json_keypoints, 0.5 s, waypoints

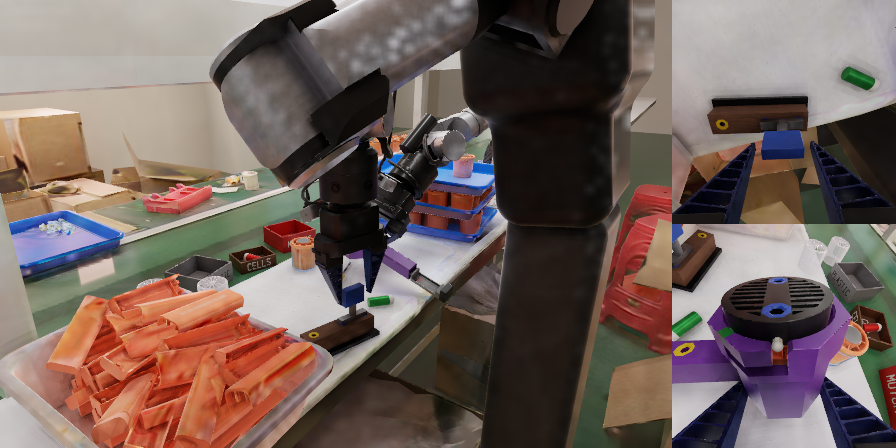R 326 2 66, 24 77 -60, 96 -10 25, 68. L 187 214 83, -1 -1 -100, -26 -96 1, 60. Camera -192 761 439, 57 -75 -34, -80 -60 -1
{"right": {"points": [297.6, -89.8, 137.3, 283.5, 6.6, 54.6, 368.3, -2.4, 76.5]}, "left": {"points": [188.1, 215.2, 203.0, 176.0, 175.7, 83.5, 197.1, 252.5, 82.5]}}

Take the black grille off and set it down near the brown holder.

{"right": {"points": [297.9, -89.8, 137.4, 304.5, 4.3, 59.7, 349.2, -0.8, 71.1]}, "left": {"points": [200.3, 193.7, 260.8, 193.1, 143.6, 144.0, 230.2, 219.5, 139.8]}}
